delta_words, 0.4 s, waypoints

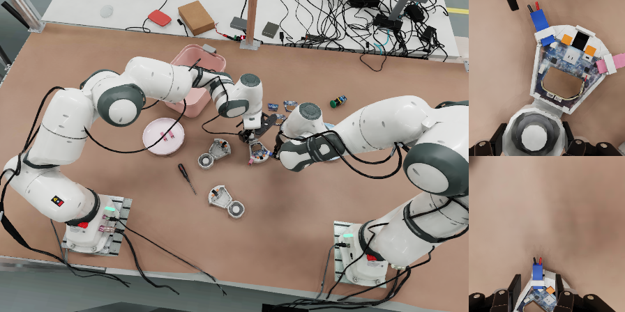R 190 1051 491, -15 99 6, -37 0 -93, 44. L 96 1100 588, 9 99 -10, -68 -1 -73, 66. Camera 1122, 1 91 41, 100 -2 0

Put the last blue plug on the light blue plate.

R right 3 down 22 away 1 tipaway 0 open 1 L down 7 tipaway 0 close 40
